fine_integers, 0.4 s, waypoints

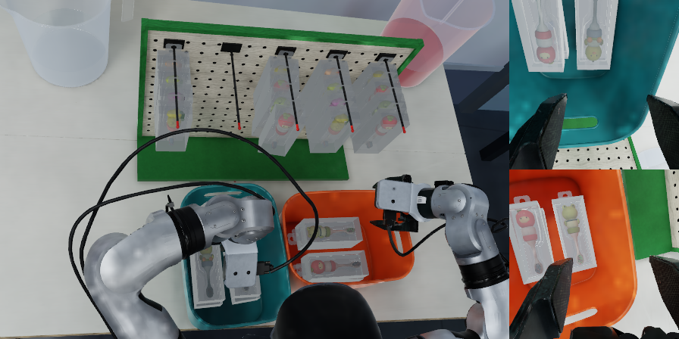R 285 -217 207, 29 36 -89, 96 -13 26, 60. L 229 70 183, 10 11 -99, -8 99 10, 61. Camera 8 211 978, 39 -24 -89, -7 -97 23
28479,-21661,20707,-21891,-20220,-7260,5977,22901,6991,18327,-1130,30342,1593,6094

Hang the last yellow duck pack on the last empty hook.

28501,-21658,20716,-21883,-20250,-7267,5964,22688,7319,5353,-701,30426,1616,6044
